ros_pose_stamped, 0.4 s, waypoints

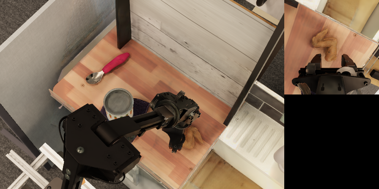R 302 -12 44, -1 0 -100, -86 -51 1, 39. Camera 36 -158 887, 31 29 -91, 69 -72 0
pose: {position: {x: 0.3015, y: -0.0120, z: 0.0444}, orientation: {x: 0.869, y: -0.495, z: -0.004, w: 0.004}}
gripper: {position: 0.0395}

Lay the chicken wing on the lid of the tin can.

pose: {position: {x: 0.3032, y: -0.0125, z: 0.0158}, orientation: {x: 0.869, y: -0.494, z: -0.005, w: 0.006}}
gripper: {position: 0.0399}
